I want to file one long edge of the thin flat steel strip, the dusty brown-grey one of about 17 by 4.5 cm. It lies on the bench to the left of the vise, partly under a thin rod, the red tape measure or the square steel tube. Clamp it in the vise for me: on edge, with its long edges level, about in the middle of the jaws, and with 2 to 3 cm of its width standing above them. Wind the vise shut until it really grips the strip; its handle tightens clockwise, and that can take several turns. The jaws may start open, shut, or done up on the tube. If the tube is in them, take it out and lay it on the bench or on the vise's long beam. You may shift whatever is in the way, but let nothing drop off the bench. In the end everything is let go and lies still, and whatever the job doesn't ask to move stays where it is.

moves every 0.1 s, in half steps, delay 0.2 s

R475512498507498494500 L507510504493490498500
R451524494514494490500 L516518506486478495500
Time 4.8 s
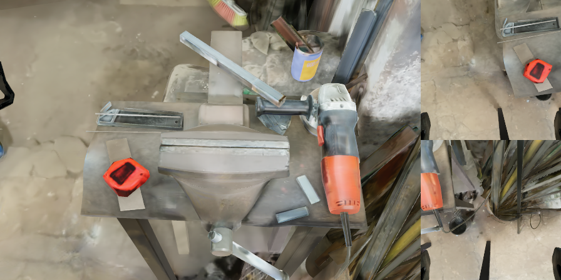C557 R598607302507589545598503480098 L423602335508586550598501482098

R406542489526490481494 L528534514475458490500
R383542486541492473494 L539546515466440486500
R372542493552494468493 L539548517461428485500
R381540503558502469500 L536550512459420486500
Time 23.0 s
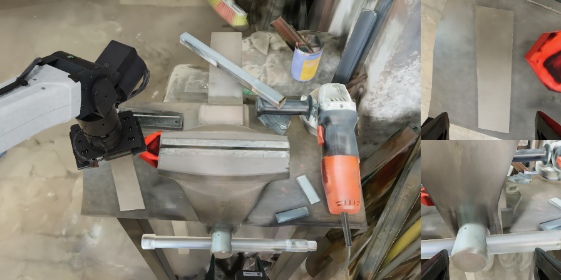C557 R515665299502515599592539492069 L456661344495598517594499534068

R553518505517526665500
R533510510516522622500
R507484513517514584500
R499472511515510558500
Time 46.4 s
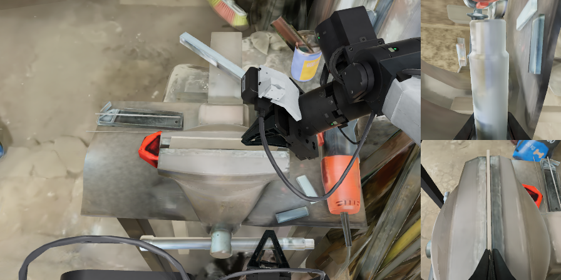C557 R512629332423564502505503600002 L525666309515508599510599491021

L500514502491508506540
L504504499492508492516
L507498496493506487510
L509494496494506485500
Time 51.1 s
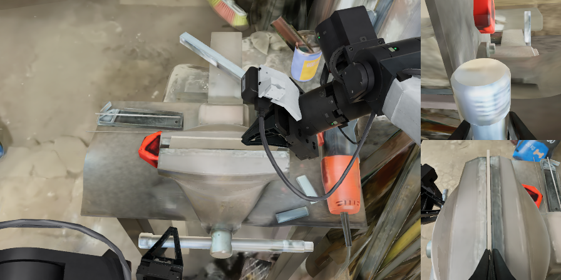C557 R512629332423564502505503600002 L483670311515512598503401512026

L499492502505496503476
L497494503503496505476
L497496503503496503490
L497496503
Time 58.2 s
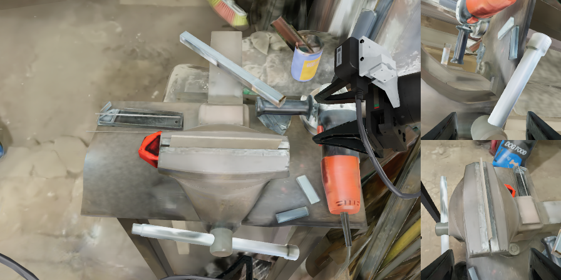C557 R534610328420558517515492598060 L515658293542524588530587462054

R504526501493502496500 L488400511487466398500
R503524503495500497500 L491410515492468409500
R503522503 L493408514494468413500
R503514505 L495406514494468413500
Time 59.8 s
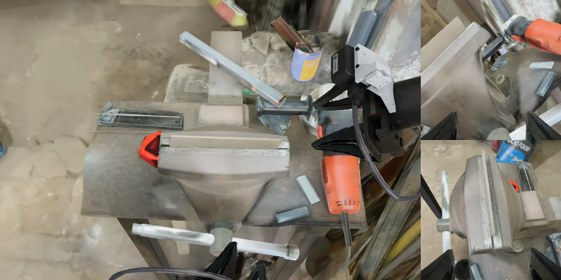C557 R534613328421559515515494599060 L513643294536510593575557465054

L500506500
L500510500500502508500
L500510500500502508500
L498510500500502508500
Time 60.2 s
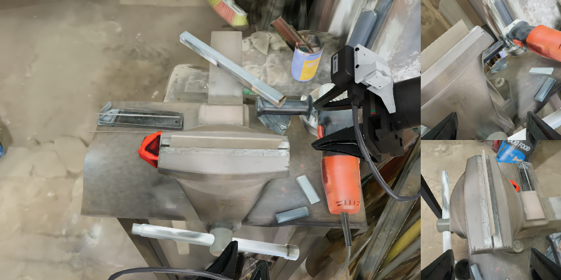C557 R534613328421559515515494599060 L513642294536510593576555465054

L500508500500502506500
L500506500
L500506500
hold
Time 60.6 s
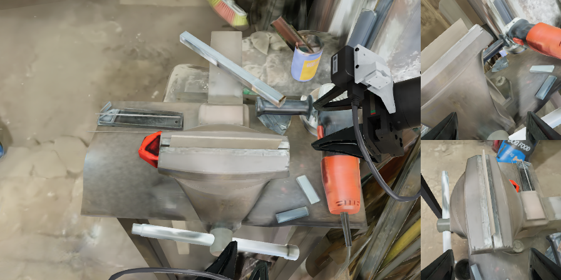C557 R534613328421559515515494599060 L513643294536510593574557465054

hold
hold
hold
hold
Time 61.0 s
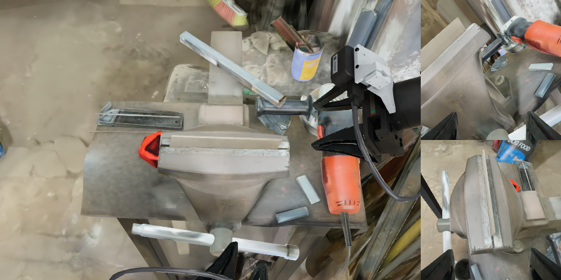C557 R534613328421559515515494599060 L513643294536511593574558464054

hold
hold
hold
hold
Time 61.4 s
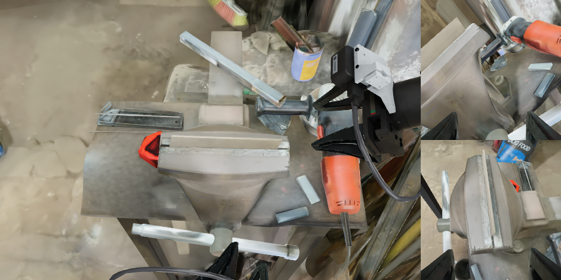C557 R534613328421559515515494599060 L513643294536511592574558464054

hold
hold
hold
hold
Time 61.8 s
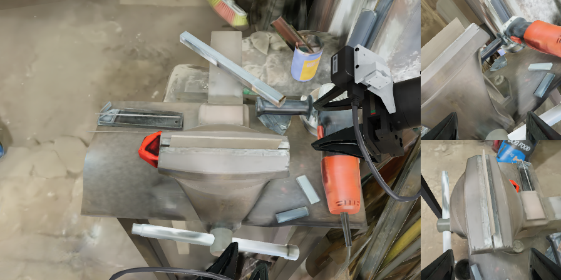C557 R534613328421559515515494599060 L513643294536511592574557464054

hold
hold
hold
hold
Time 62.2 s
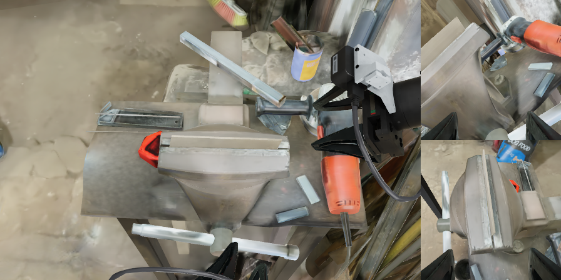C557 R534613328421559515515494599060 L513644294536511592574557464054

done
